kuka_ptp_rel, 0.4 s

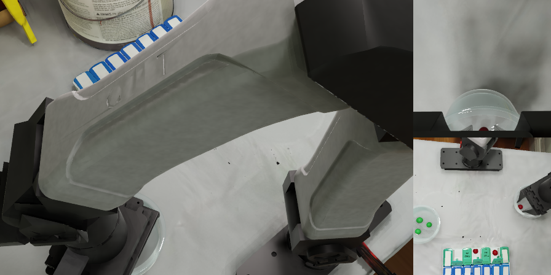R joints 54 89 46 -46 -2 -65, 157 154 20, -2 2 -100, 88 47 -1, 30. Camera -21 186 558, 34 -29 -89, -64 -76 0

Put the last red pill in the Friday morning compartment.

PTP_REL {A1 -0.82, A2 -0.02, A3 -0.25, A4 0.27, A5 0.00, A6 -0.22}
